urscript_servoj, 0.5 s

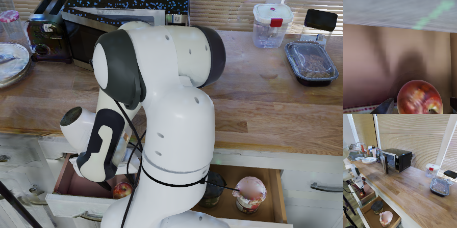R joints -9 17 39 -151 -51 146 125, 309 175 -122, 0 -28 -96, -4 -96 28, 83. Camera -274 -27 833, 69 4 -72, 6 -100 0
servoj([-0.1595, 0.2985, 0.6843, -2.6437, -0.8962, 2.5449, 2.1747])
rq_move(2)

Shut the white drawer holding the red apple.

servoj([-0.1909, -0.0257, 0.8263, -2.7040, -0.2742, 2.4172, 1.6703])
rq_move(0)
